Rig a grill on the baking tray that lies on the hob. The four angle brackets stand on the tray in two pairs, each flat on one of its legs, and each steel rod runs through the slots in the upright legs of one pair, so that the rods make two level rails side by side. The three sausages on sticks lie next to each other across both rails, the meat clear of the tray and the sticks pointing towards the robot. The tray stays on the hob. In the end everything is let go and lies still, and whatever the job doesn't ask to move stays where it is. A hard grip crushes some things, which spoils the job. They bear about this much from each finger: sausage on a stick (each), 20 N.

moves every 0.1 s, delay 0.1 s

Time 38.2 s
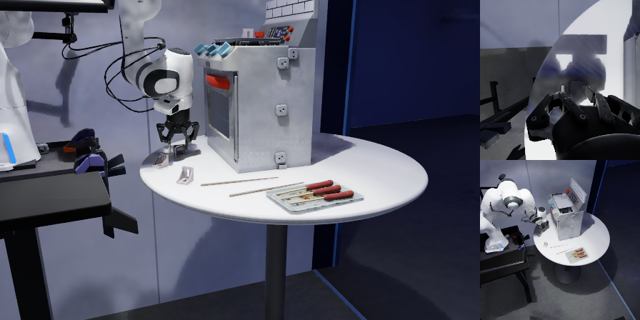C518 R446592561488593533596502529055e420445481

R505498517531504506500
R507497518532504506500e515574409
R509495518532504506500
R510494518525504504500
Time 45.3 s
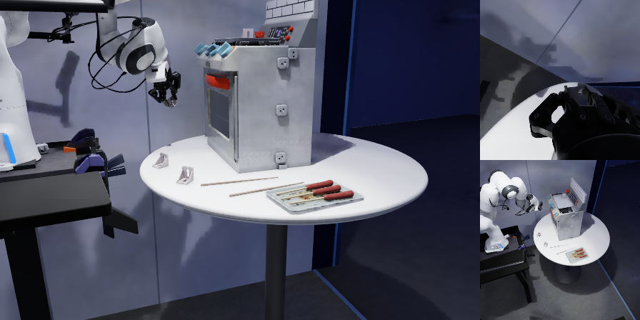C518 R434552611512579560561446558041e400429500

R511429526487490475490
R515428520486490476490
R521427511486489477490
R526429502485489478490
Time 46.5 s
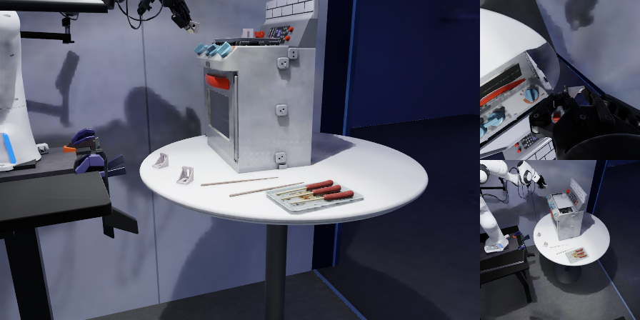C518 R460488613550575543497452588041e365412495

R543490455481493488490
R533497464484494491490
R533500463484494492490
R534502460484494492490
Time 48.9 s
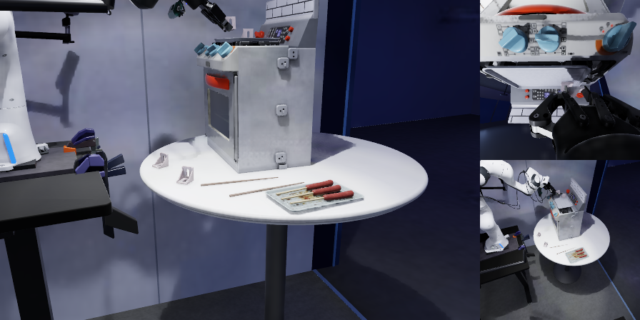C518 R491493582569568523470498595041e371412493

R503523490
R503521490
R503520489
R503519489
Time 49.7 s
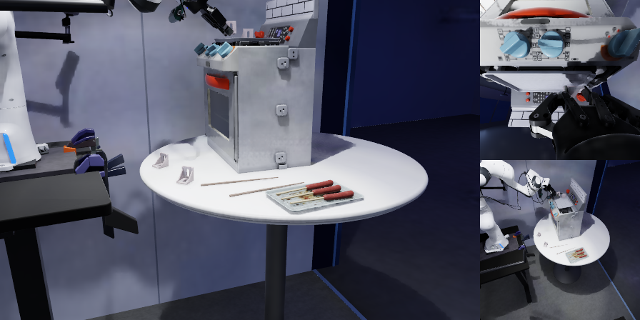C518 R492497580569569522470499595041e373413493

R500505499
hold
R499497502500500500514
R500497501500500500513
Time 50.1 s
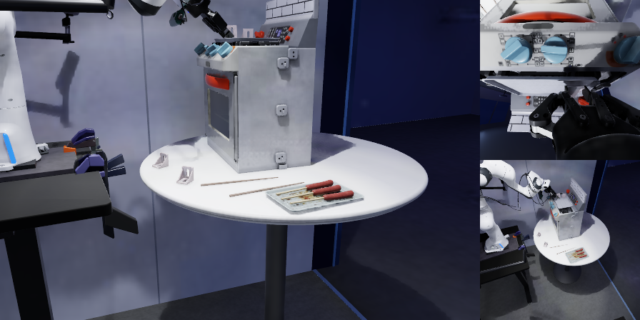C518 R492499580568570522469500595041e374413493

R500497499500501500512
R501497499
R501497499
R501497499
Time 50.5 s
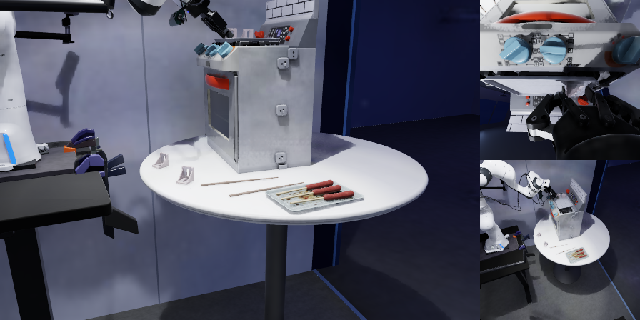C518 R492499580568570523469500595054e373413493

R501498499
hold
hold
hold
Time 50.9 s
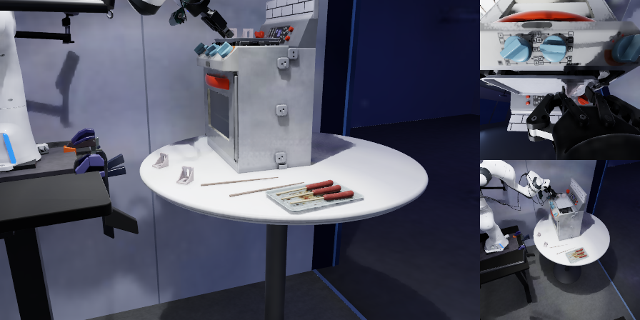C518 R492499580568569523469499595054e373413493

hold
hold
hold
hold
hold
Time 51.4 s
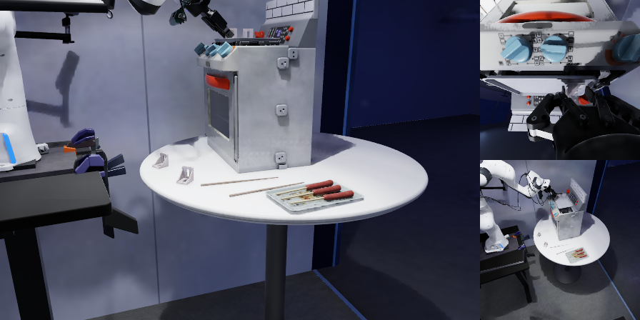C518 R492499580568570522470499595054e373413493

hold
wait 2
R493484499
R486467497
R474463490496498502500
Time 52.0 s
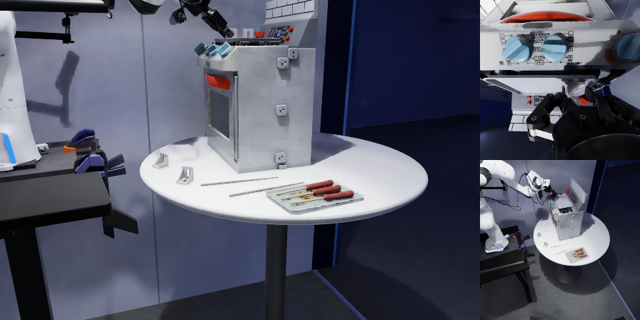C518 R492497580568570522471499596054e372413493

R462466482493497504500
R454475476490496506500
R450492471490496508500
R450505468490495508500
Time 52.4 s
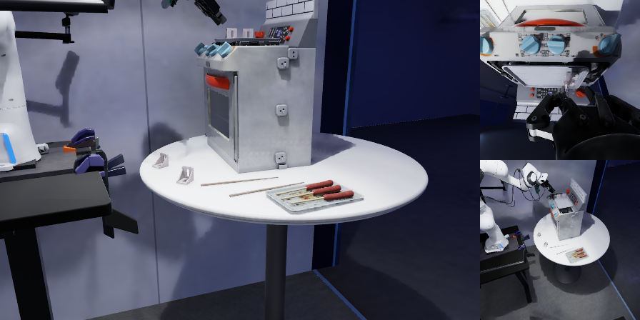C518 R483486577564575519469503595054e361410488

R451515466490495509500
R464516471493496506500
R467520471493496506500
R469524470493496507500
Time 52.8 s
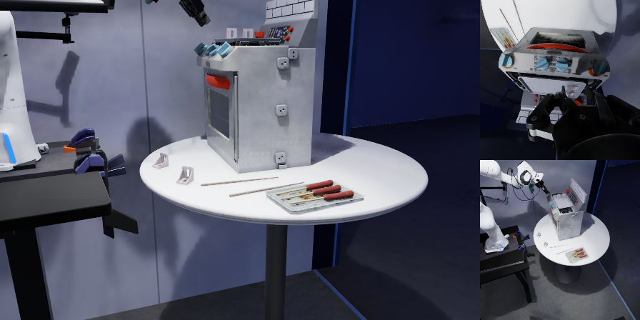C518 R471490570558580514465508593054e352410483

R466528469493495508500
R473522475495496506500
R474524475495495506500
R474528474494495507500
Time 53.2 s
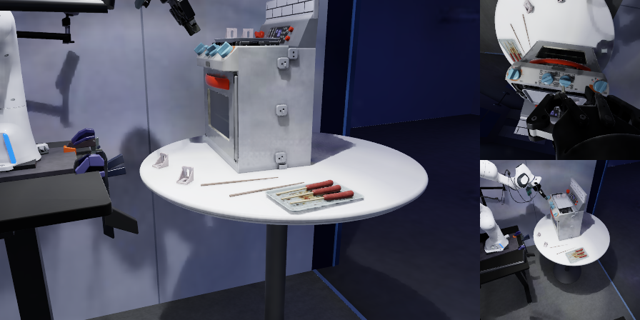C518 R464497564551585510462512592054e349410480

R472533472494495508500
R478526477496496506500
R479528477496495506500
R479531476496495507500
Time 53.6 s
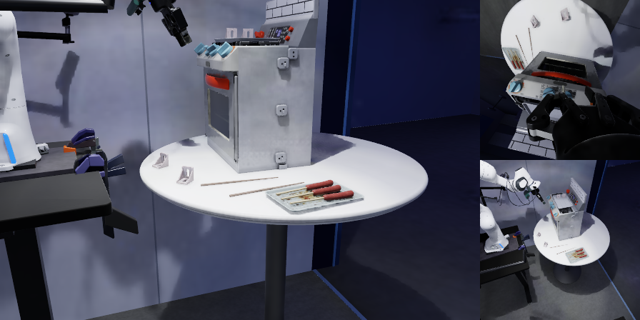C518 R457506558545589507458514589054e347410478

R477536474495494508500
R481529479496495507500
R482530480497495507500
R483533480497495507500
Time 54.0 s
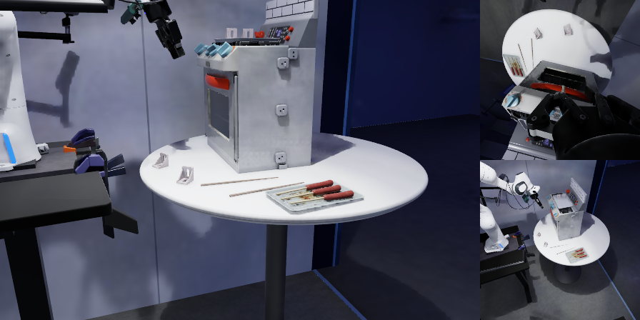C518 R452516552538593504453515587054e347410477

R483539478497494508500
R487532483498495506500
R488535485498494506500
R490538487499494506500
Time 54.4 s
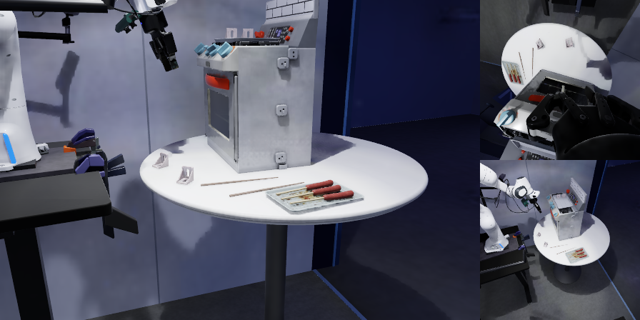C518 R447525546531595500448516584054e349410478

R489544486499493507500
R493537489500495506500
R494539490501494506500
R495541490501494506500
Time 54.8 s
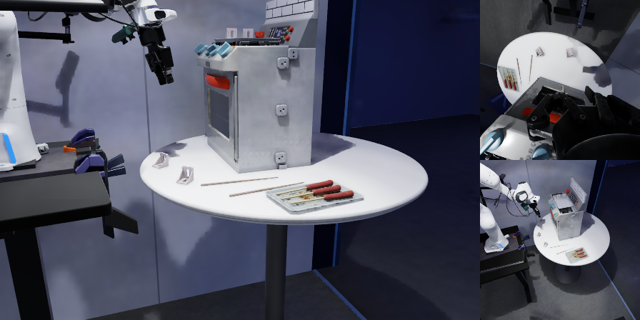C518 R444536541524597498443515581054e353410480

R494546488501493507500
R496538491501495505500
R496540491501495505500
R497542491501494506500
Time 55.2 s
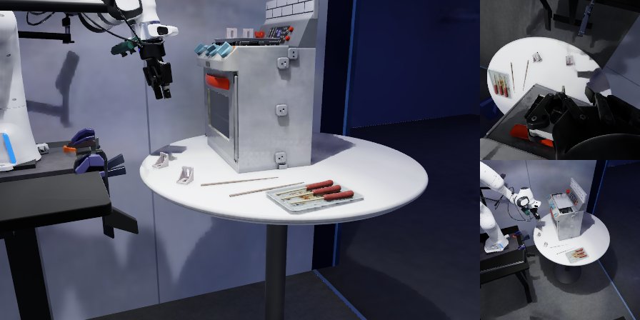C518 R441547538517599498439512578054e359410484

R497547489501493507500
R499539491502495505500
R500542492502495505500
R500544492502494505500
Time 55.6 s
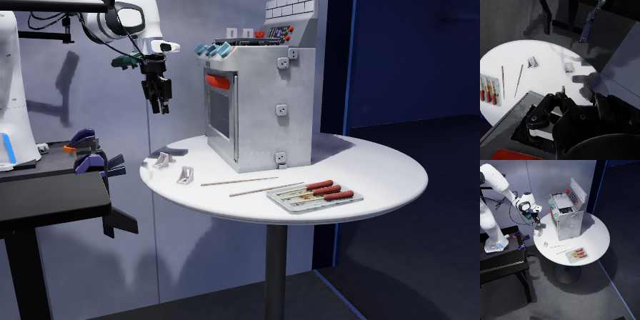C518 R439558534510600498434508575054e368411489

R501547491501494505500
R503540492501495504500
R506538493501496503500
R510533495502497501500
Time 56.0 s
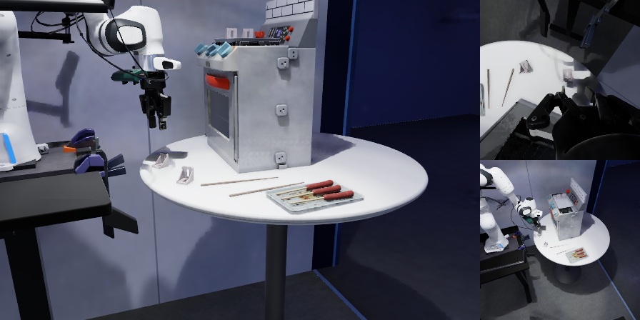C518 R436569532503600498430503571054e376414494

R511529497502497501500
R510526499502497500500
R509522500e522513516
R509518500502498499500e518511514
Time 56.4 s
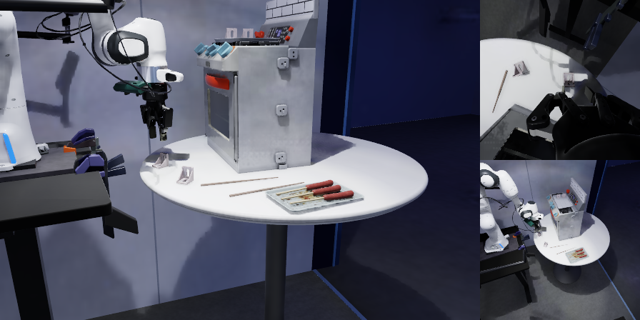C518 R437576531500600499428501569054e383417499

R509516500
R509514500501499499500
R509513499
R509513499501499499500
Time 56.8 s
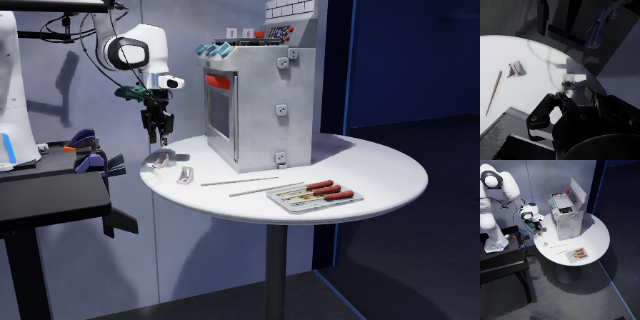C518 R437580531499600499427500569054e386419501

R509511499
R509508499
R509506500
R509504500501499497500
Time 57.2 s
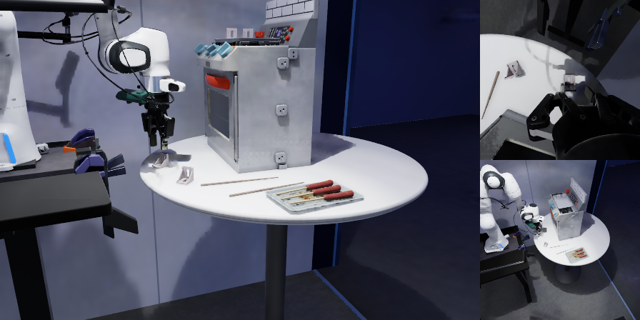C518 R437582531498600499427499568054e388421502

R508503500501499497500
R508503500501499497500
R507503499
R505502498
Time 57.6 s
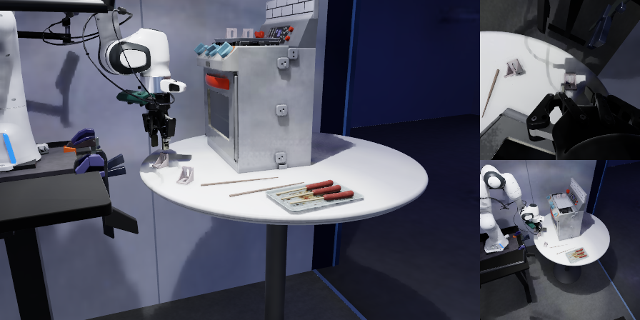C518 R438582532499600500427500568054e389421503

R504501497
R502500498
hold
hold
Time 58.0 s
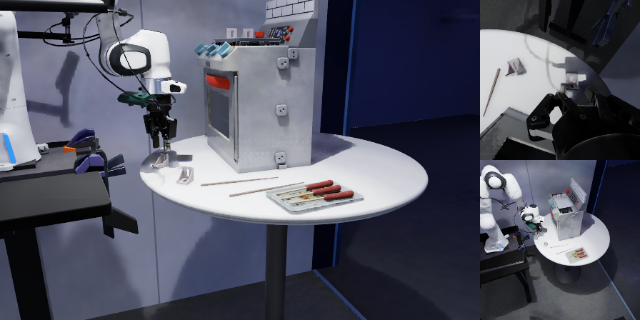C518 R439583531500600500427500568054e389422503

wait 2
R499508499500499500500
R499515499500497500500
R499520498500497500500
R499519498
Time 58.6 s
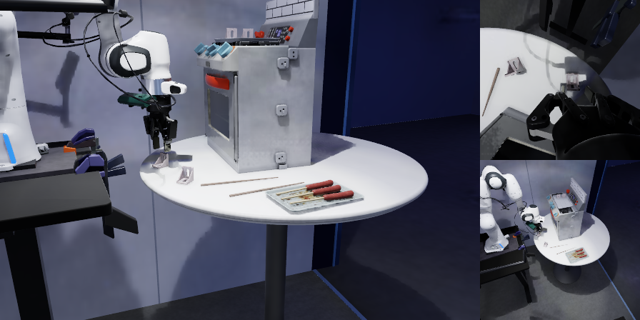C518 R439585531501600500425501566054e391423504

R500518499
R501515500
R502513501
R501510501
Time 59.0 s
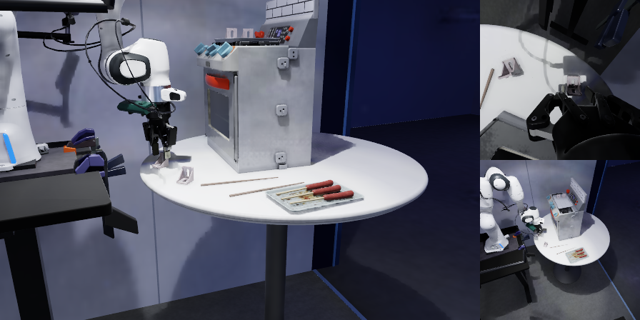C518 R438589530501600499425501566054e394426506

R501509501
R501509501
R501508501
R500508501
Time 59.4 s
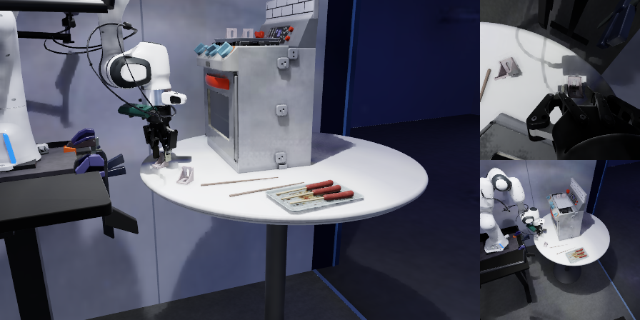C518 R439591530501600499424501566054e396427508

R500508501
R500507502
R500505502
R500503502
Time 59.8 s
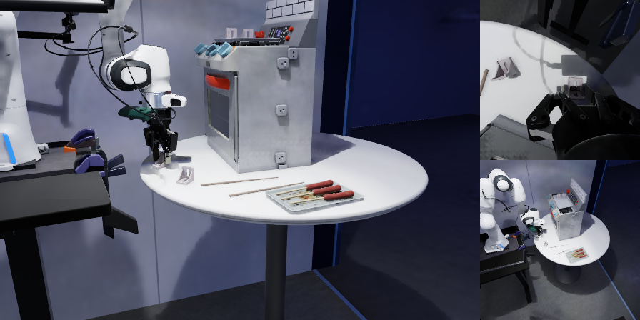C518 R439593530501600499424501565054e397429509

R500502502
R500501502501500501488
R500501501501500501488
R500501501501500501492
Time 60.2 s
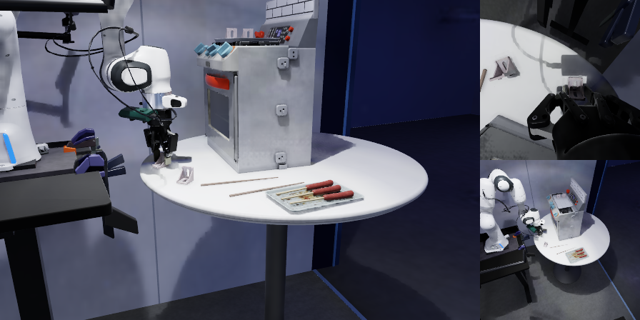C518 R439593531500600500424501565041e398429508

R500500500
hold
hold
hold
